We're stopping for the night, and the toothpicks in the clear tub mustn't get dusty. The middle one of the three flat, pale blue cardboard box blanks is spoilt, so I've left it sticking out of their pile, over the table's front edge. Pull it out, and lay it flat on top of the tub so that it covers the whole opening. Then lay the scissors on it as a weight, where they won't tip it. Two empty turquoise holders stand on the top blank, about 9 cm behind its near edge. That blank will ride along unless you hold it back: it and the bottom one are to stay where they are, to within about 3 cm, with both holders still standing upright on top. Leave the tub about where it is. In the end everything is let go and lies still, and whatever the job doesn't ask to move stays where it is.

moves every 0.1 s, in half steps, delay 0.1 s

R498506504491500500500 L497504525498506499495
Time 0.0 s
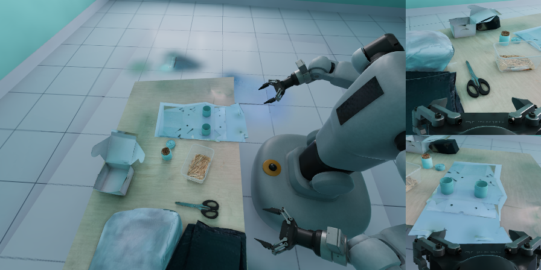C556 R574682434419558493490497599102e717641402 L544681277425555536542499591102e689651265

R498512505485502500500 L496508549495512498495
R495520515477504498491e494498543 L492510586493520497486e477488430
R493522516470502499491e492496558 L491510608492524494489e458494413
R496532523469502497486 L496516625491528491482
R494534524466504498491 L490512629489528495488
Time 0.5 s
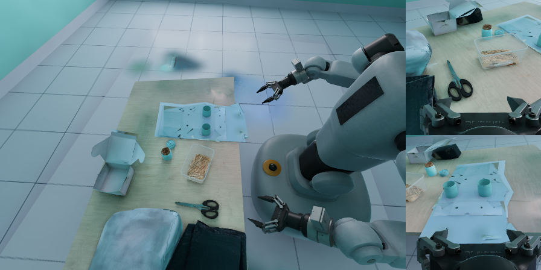C556 R573686436419556483491517598094e716642409 L543684294432561541554503584088e680649251

R489530524463504499488e483504554 L491512632489530495482e306388253
R489530524463504499492e485492563 L504528633485534489488e242382279
R495536522466502498488 L506534634483534488482e210410359
R495536520464504497492 L500530623482534492487
R493532521464504497488e479494556 L492522621485532493482
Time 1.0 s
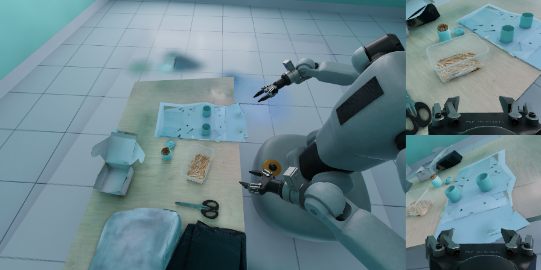C556 R571693440418548468494549587077e711644420 L541687325446568550572505570063e634633214

R491530520463504499492e479484567 L486520628483532494488e243466536
R495538520464502497488 L482524637481534494482e224446567
R496538518464502497492 L480530647476538494487e212430599
R491534520463504499488e467498553 L478532657474542495482e211414631
R490532522463504499492e464490561 L472536661469544497488e222396660
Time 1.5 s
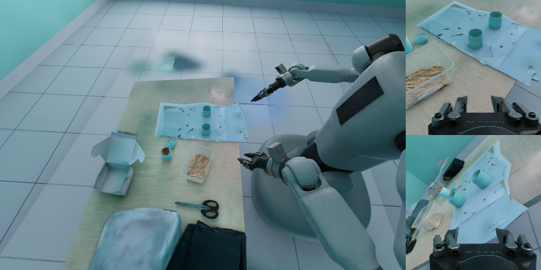C556 R569699444417535456497575566061e704644431 L541690350461573557583502555037e593630221

R496540518465502495488 L466536658468546499482e244382683
R494536517464502497491 L460534648469544501488e288376694
R490534517463502499489e451506546 L454530633472536503484e346390687
R487536518463504499493e447502551 L457524615480528500490
R489546510465502495494 L471532608486526496490
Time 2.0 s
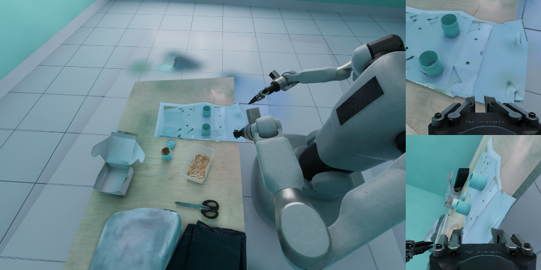C556 R567706448416519449498593537046e694646442 L538697386483584552597504524013e549611259

R487550505462502496500 L471534610488524497495
R480546504463504499500 L474548602486522496493e473460652
R479548502466504498500e433528518 L473554595486522496500e487466652
R486540498472504498500e442516522 L471550570489518500500
R492538499481500498500 L472542553493512501500
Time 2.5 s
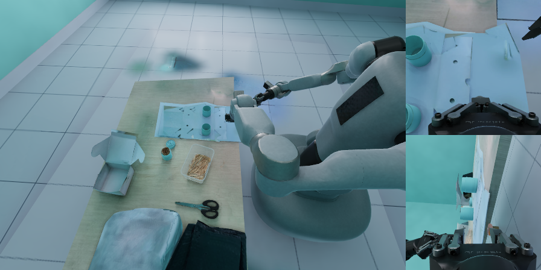C556 R564716449415503448500600506042e681652446 L536707412499589545600500501000e541603293

R493520501490500498500 L481524527496506500500
R493508501 L491510509e502490525
L494502499e501488507
hold
hold
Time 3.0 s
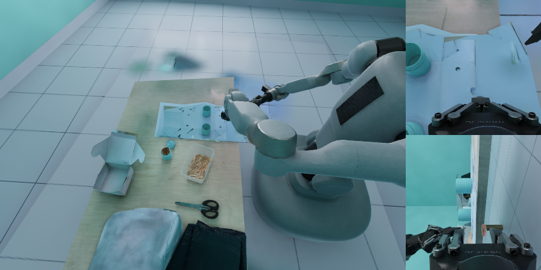C556 R563720449415501448501600500042e675654447 L533712417501590543600500497000e542602304

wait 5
R486500498500500500493 L500510500
R469498495500500500493 L503518499
R458498490500500500487 L505526498
R455498488500498500490 L507528499e501500512
R455496488499498502487e468496518 L505526498e502498514
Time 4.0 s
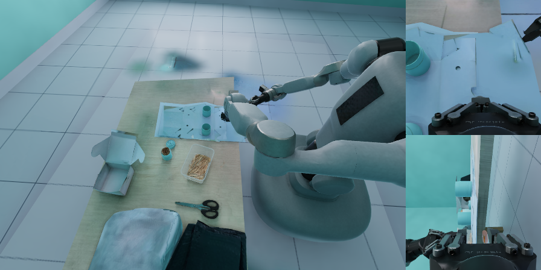C556 R557719448414501448502600500031e673655448 L534715417501590543600500497000e542603304

R458498492502500501492e469492521 L502524496
R479502497503498499474 L497514497
R495500498503498499478 L503506499
R502502501503498499487
R503500503
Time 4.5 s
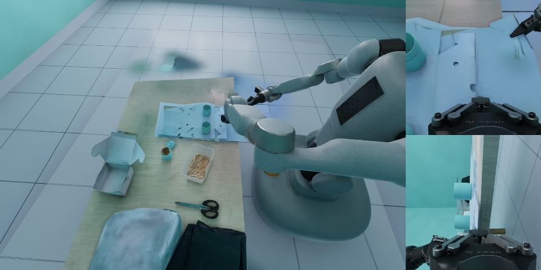C556 R550719446414501448501600499002e668655450 L534718417501590543600500497000e542604306

R502500505
R502500505
R501488503
R502478501
R502478501
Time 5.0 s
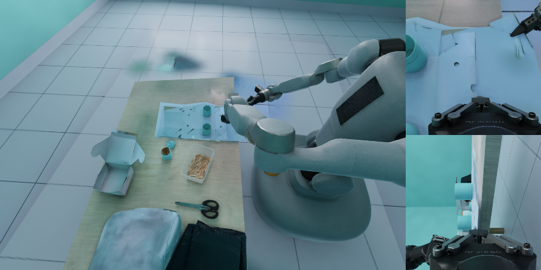C556 R550719447415501448501600500002e668654451 L534718417501590543600500497000e542604306

R504484500e500470529
R517490501e500464533 L498502499
R529494498 L497504497e499488506
R546496496 L495504496e501486507
R558494498 L486500496
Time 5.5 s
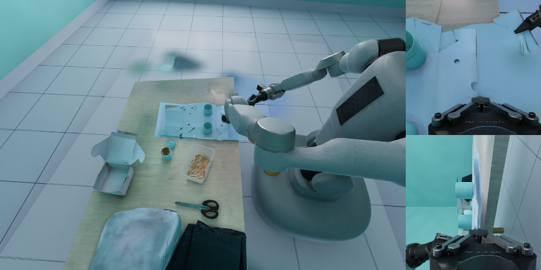C556 R554716447415502448502600501002e671647456 L535718417502590543600499497000e542603307

R568492500e526460520 L487498499
R572492502e525456522 L491498500
R578494498 L491500500
R579496496 L489500500
R578496498 L491500500
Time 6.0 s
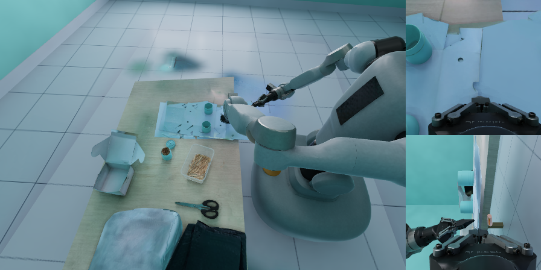C556 R571716447415502448501600501002e678639459 L533718417501591542600500497000e542602307

R576496501 L493500501
R574496501 L495500502
R575496499499502502499
R548498500
R549498498498502499499
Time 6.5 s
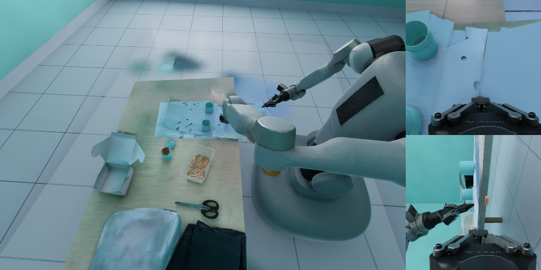C556 R589716447415501448501600501002e684634459 L532718417501591542600500497000e542603307

R561496497500504500499
R549496498
R550496496
R558494498499504502499
R549498498e527498484
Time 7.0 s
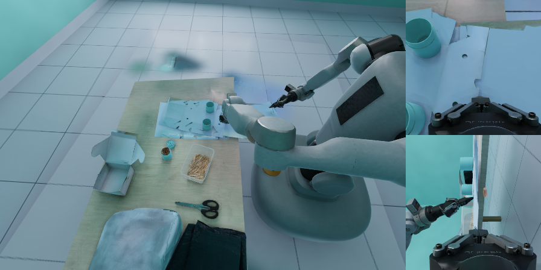C556 R601715446413502450502600501002e689631458 L532718417501590543600500497000e542603307

R551500499e540508465
R556496503
R546496505
R518492513e539512456 L499482497
R502490510 L499466497
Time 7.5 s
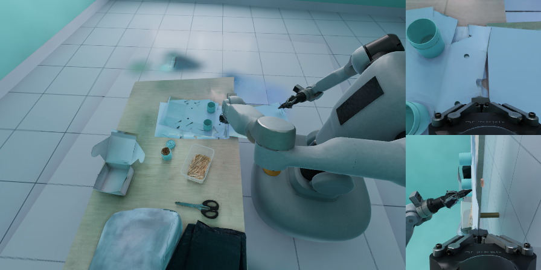C556 R613716445413503450503600500002e699632449 L532718416501591542600500497000e542602307

R500490504 L496460498
R504494500 L498466499
R505496498 L501474498
R503496497 L501478498
R503496499 L498482499
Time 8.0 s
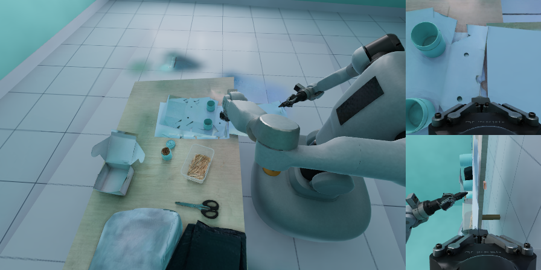C556 R613714446413502451502600501002e701632447 L532711416501591542600500497000e542598305

R503496499 L498484499e499476502
R503498499 L500484500e500474504
R503498497e497494507 L499484497
R503498497e496494509 L503486499
R503500497 L502492501
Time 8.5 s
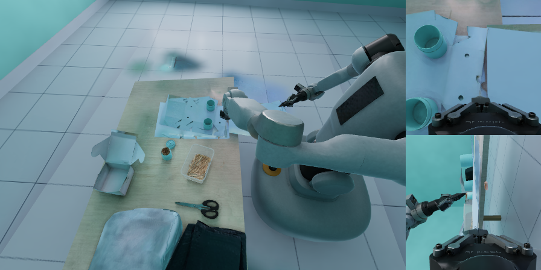C556 R614713446412502452502600500002e702632447 L532708415501591542600500497000e541594305

L500496500
L498496499
L498496499
hold
hold
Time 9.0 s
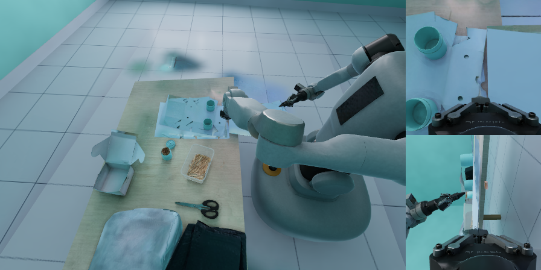C556 R614713446413502451502600501002e702632447 L532707415501591542600500497000e541593305

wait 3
R500500500501500498499 L510524511
R500502500 L519548522
R499502502500500496499 L519560515
R499502502e494484519 L511558505
R499500502500500496499e490480522 L499544502
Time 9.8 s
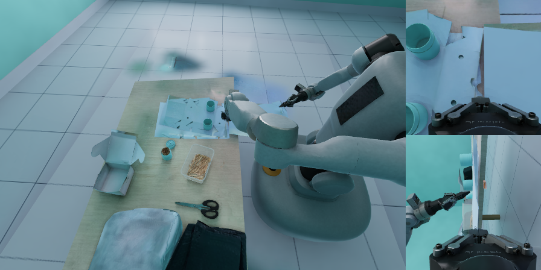C556 R614713446412503452503600500002e702631447 L534715418501591542600501497000e542600307

R502504496501496494499 L504538502
L497520503
L492508503
R504502500 L488500503
R511502500 L488502501
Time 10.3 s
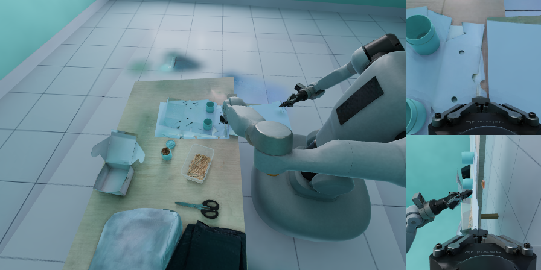C556 R614713446413505451505600500002e701628450 L532720418501590543600500497000e543607307

R515502500 L493504501
R517502501e495490511 L497504503
R513500499e494488513 L503484499
R507500499 L503470497
L503464499
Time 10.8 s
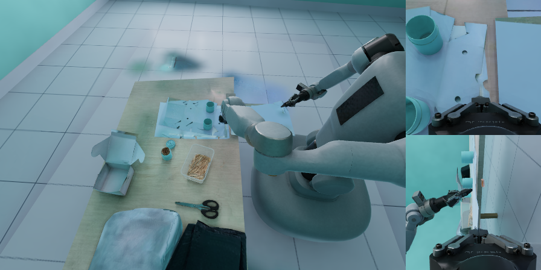C556 R617714446413505451505600500002e700627451 L531720418501591542600500497000e543608307

L501470498
R499498502 L503478499e497468501
L501482498e498468505
L499488497
R500498500 L503490499
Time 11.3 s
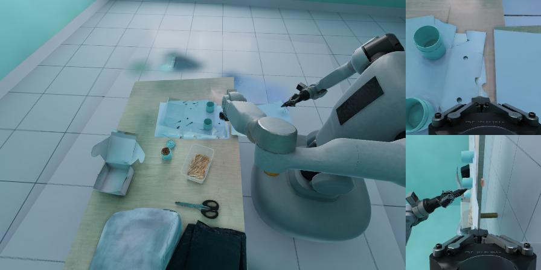C556 R617713446413505451506600500002e700627451 L531713417501590543600500497000e542601305

L501490498
L501488498
L499488497e500474504
L500492500e501478507
hold
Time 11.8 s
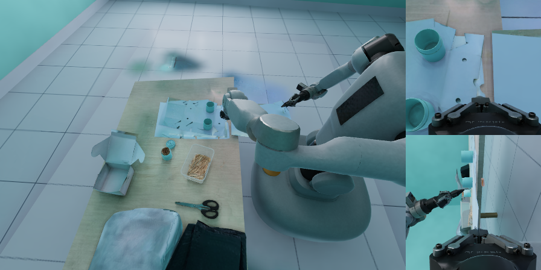C556 R617713446413505451506600500002e701626451 L532709417502590543600499497000e541598305

hold
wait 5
R488486492 L499476493500498500500
R476474485 L495452487498494499500
R461454474498498504499 L487416479498488499500
R454442466499498506499 L487394475501486498500
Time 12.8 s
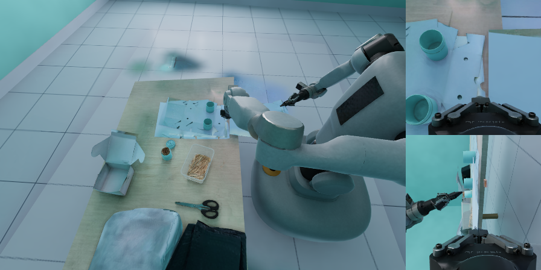C556 R614710444413505451506600500002e701623452 L532704415500591541600500500000e541592303

R442438459499496506499 L484390458501482498514e504406451
R434440451498494504499 L478396442498476499506e515384456
R425454447498492504499 L463430411494470499507
R421468442498492504499 L458460393493466497500
R416482443498492504499 L461492382494464495507e515458423
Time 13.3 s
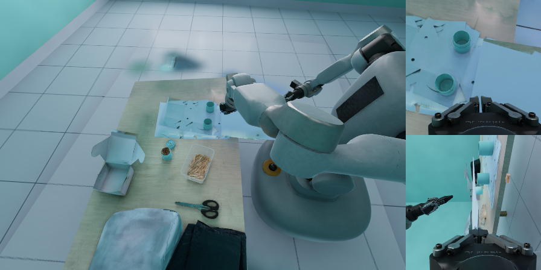C556 R598698434414503448503600501002e701617455 L525682400494592539597497522006e543573290

R414488442498490504499 L462500384493464497506e519462429
R414494442499488502499 L462508380493464497510
R413494441499488502499 L461506382494464495507
R412492443498490504499 L461508382494462495510
R412492443498490504499e450544515 L460506383495462496507e526470446
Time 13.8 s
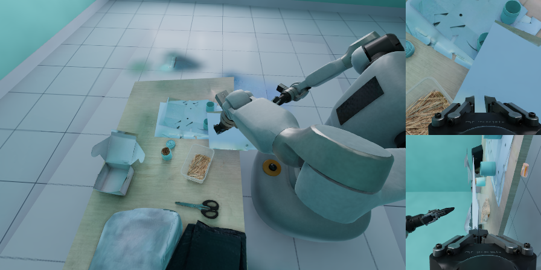C556 R579698422419503442503600501002e696624457 L516682374487594531587496550017e547567273

R413494441497490503499e445544515 L462506384495462496510e528466451
R413496439499488502499 L458506378494462495507
R413494441499490502499 L459506381494462495510
R410492442497490503499 L458506383494462495507e525482459
R411492440497490503499e433552498 L458506384495462496510e525480465
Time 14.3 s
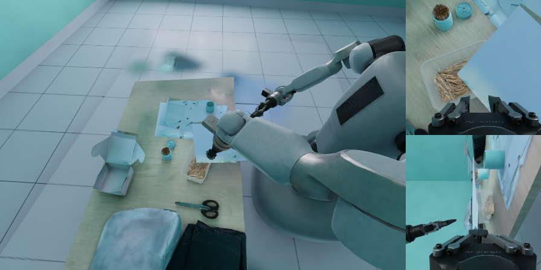C556 R556698407425503434503600502002e682637458 L506684342482596520562495578032e553562259

R410494442499490502499e424546503 L453504380495462498507
R413496441499490502499 L455508377493462497511
R410494442499490502499 L457508382494462495508
R414496442499490502499e418544487 L460530390495462496509
R419496446498492504499e413532494 L461550397495464498505
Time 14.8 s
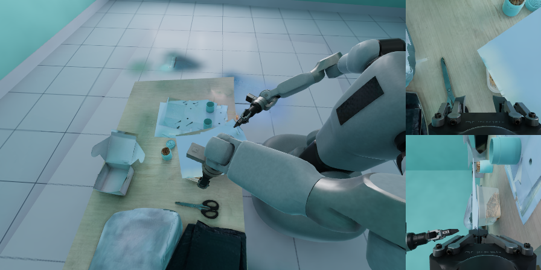C556 R535698393430503428503600502002e666650455 L496687313481598509534498594046e558561251

R436508456499494502499 L478586427495474496500
R451514463 L487606455497482497500
R464518473 L497596477499490497500
R469518475e452506500 L498576484499494497500
R483512484e464496508 L497540492e490534498
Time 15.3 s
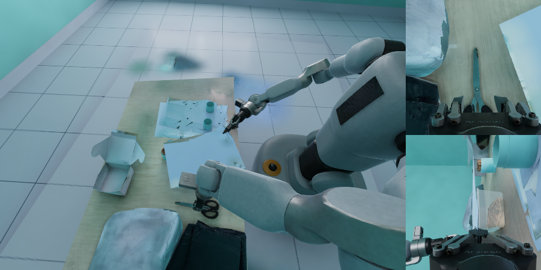C556 R523700386432502426501600502002e653656453 L491705300482598503517500599050e554570251

R496506489 L499516497e498520495
hold
hold
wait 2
R501500498500498500522 L501514498
R500500500500498500522 L501528498
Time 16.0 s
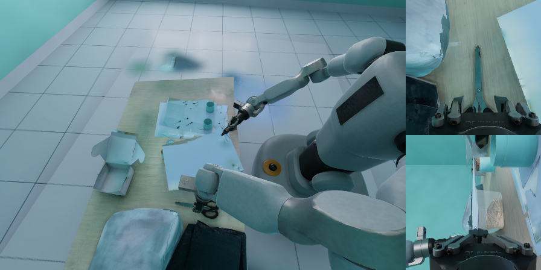C556 R520701384433502426502600501003e649655454 L491710299482598503516500599050e553575251

R510500511500500500518 L503540499500500500496
R521500521500500500506e500470529 L502542501
R533502534e505458537 L504540502500500500494
R539504540 L502538501
R540500547502500496500 L502524501498500499460
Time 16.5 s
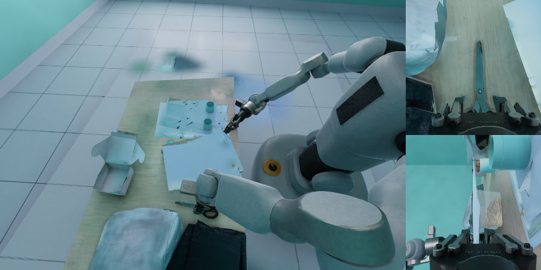C556 R525701389433501426501600501023e650650459 L491719299482598503515500599045e551580252

R542498552502502495500 L500510500498500499460e499514497
R537484560507504490507 L499500502500500500468e503508493
R528476565511506485507e525414551 L499500502502500501478
R516478542509504491505e511432540 L500500500500500500478
R519480537509504489505 L501482503500500500479
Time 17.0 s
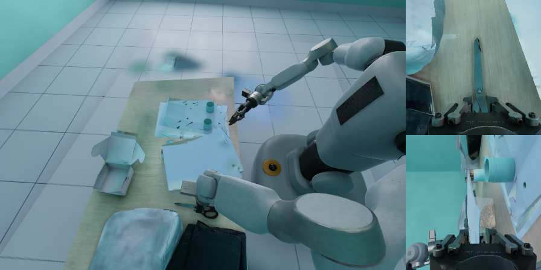C556 R532698403430510429509599506028e657636468 L491721299482598502515501599023e551582252

R519476546510508483500 L499462502
R514476541510506487500 L497464503
R515476535509504489505 L497452501
R516476542511506485505 L502436501
R513476545512506488500 L495436502
